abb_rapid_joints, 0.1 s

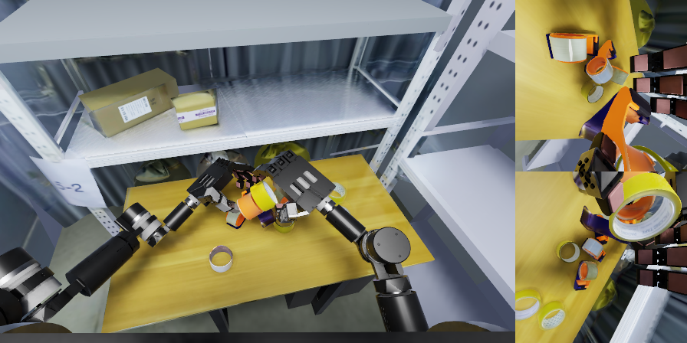R joints 109 -101 -99 -89 -109 -34 97, 566 -68 309, 2 90 -43, 100 -4 -4, 62, tips -36 89 159, 5 170 193, -27 176 155, -26 194 127. L joints 41 86 141 33 -10 38 122, 620 29 235, -21 -96 17, -90 26 35, 55, tips -40 -87 164, 2 -172 179, -30 -185 151, -32 -186 110. Torso joints 25. Base. Camera 113 -3 932, 67 -1 -75, 0 -100 1
T_ROB_R: MoveAbsJ [109.5,-100.7,-98.8,-88.7,-109.4,-34.2,96.6], vmax, fine, tool0;
T_ROB_R: g_MoveTo 62.3;
T_ROB_R: Set_thumb [-36.3,88.7,158.9];
T_ROB_R: Set_index [4.9,170.1,193.3];
T_ROB_R: Set_middle [-27.4,175.5,155.0];
T_ROB_R: Set_ring [-26.1,193.7,126.7];
T_ROB_L: MoveAbsJ [40.6,86.4,140.8,32.6,-9.5,38.3,122.3], vmax, fine, tool0;
T_ROB_L: g_MoveTo 54.7;
T_ROB_L: Set_thumb [-40.3,-87.5,163.9];
T_ROB_L: Set_index [2.2,-171.7,179.1];
T_ROB_L: Set_middle [-29.6,-185.5,150.7];
T_ROB_L: Set_ring [-32.4,-186.3,110.0];
Set_torso [25.0];
Set_base [0.0,0.0,0.0];

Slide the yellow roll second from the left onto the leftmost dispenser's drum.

T_ROB_R: MoveAbsJ [110.5,-99.4,-99.7,-88.1,-109.1,-34.1,98.0], vmax, fine, tool0;
T_ROB_R: g_MoveTo 60.9;
T_ROB_R: Set_thumb [-36.5,88.7,158.5];
T_ROB_R: Set_index [5.7,170.3,193.4];
T_ROB_R: Set_middle [-27.6,175.3,154.8];
T_ROB_R: Set_ring [-26.3,193.5,126.5];
T_ROB_L: g_MoveTo 53.0;
T_ROB_L: Set_thumb [-39.4,-87.6,164.7];
T_ROB_L: Set_index [1.7,-172.3,179.6];
T_ROB_L: Set_middle [-28.8,-186.0,151.0];
T_ROB_L: Set_ring [-32.6,-185.8,109.7];
